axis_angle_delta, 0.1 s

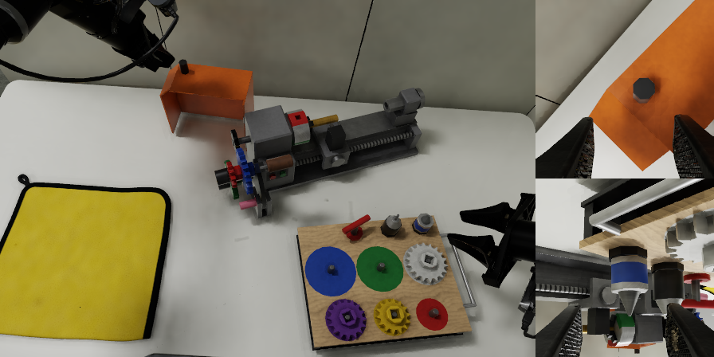R 286 -348 106, 43 67 -61, -84 54 1, 43. L 538 164 212, 37 -43 -82, -77 -64 -1, 39. Camera 6 -54 708, 51 3 -86, 6 -100 0

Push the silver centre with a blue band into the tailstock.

right position: 0.0 0.0 0.0; gripper: 4.4
left position: -0.1 -0.3 0.4; rotation: -0.59 -0.51 -0.62 0.6; gripper: 3.9
